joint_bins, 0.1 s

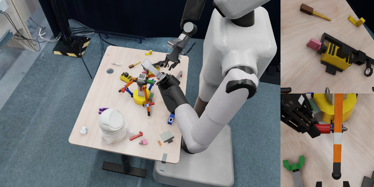R joints -70 111 -9 -110 53 -26 -5, 228 -262 126, 35 55 -76, 83 -56 -2, 27. L joints -13 15 66 -96 -69 38 28, 257 -161 114, 18 -65 -74, -54 -69 48, 14. Camera 214 696 1121, 11 -59 -80, -98 -19 0

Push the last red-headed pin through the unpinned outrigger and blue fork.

128 128 128 128 128 128 128 102 128 128 128 128 128 128 128 0
